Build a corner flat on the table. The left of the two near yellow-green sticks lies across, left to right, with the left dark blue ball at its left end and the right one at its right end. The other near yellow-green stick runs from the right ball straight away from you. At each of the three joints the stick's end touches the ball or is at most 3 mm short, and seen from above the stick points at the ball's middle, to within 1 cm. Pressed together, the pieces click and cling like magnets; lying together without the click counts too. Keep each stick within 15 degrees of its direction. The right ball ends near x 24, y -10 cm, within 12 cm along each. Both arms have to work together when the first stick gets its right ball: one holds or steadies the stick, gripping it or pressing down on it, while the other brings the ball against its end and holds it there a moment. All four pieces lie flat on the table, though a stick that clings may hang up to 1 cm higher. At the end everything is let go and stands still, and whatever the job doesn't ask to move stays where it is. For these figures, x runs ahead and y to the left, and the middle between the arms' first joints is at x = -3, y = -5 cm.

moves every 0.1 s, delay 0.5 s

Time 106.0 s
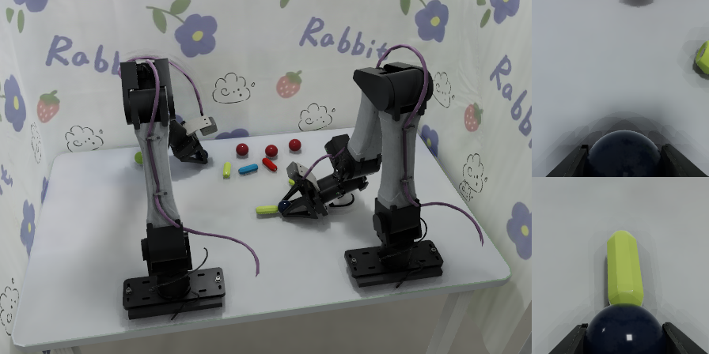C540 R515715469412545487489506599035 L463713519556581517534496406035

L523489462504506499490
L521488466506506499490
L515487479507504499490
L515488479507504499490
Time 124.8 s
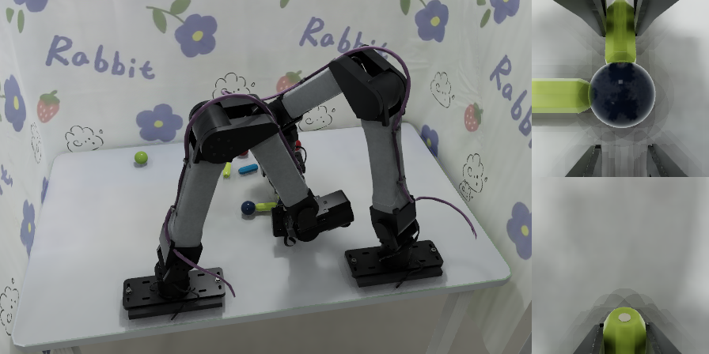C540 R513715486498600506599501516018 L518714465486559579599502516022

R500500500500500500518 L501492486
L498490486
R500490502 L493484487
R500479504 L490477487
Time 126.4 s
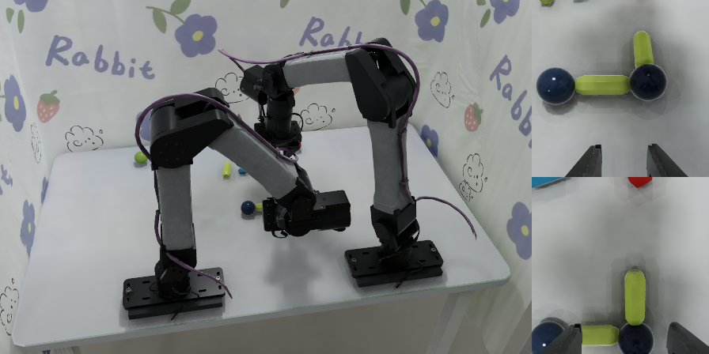C540 R511694489497600506599502517041 L513698453486559580599502515022

R506488497 L496495499
R506490497 L497495499
R505490497 L498496499
R505490498 L498496499
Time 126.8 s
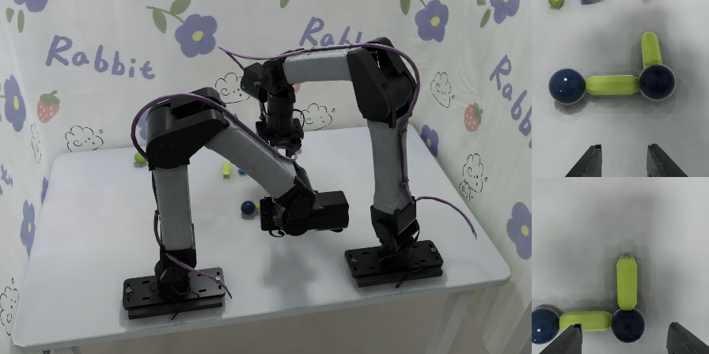C540 R512692488499600505599501517041 L512696453486559580599503515022

R504490498 L498496499
R504491499 L499498499
R503493499
R502497500
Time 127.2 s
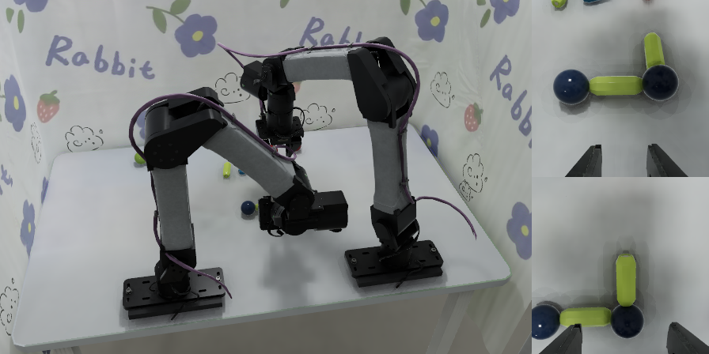C540 R512691488499600504599500517041 L511696453486559580599503515022

hold
hold
hold
hold
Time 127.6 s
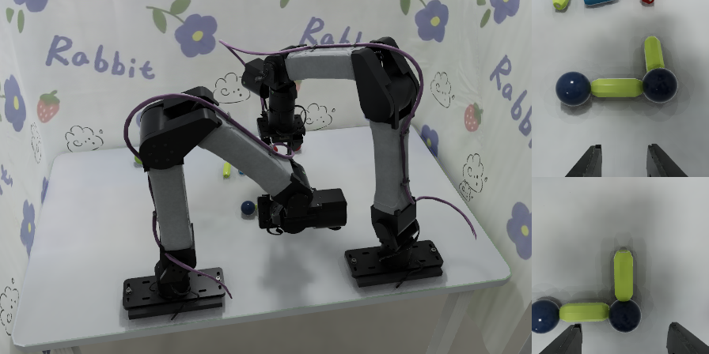C540 R513689488499600506599500517041 L511695453486559580599502515022

hold
hold
hold
hold
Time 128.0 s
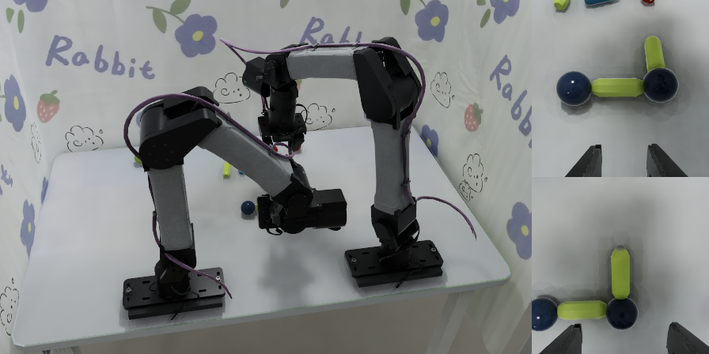C540 R513689488499600506599500517041 L511695452486559580599502515022

hold
hold
hold
hold
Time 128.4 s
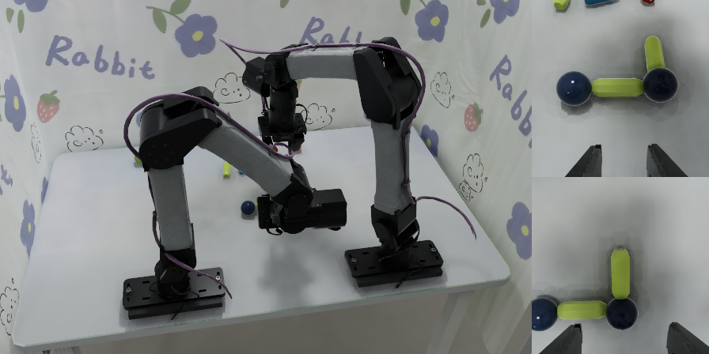C540 R513689488499600506599500517041 L511695452486559580599502515022

hold
hold
hold
hold
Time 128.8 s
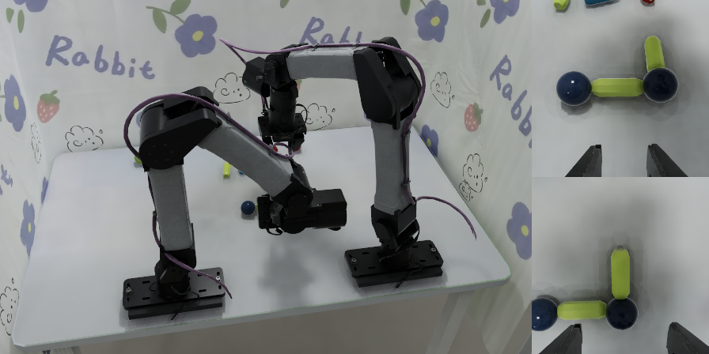C540 R513689488499600506599500517041 L511695452486559580599502515022

done
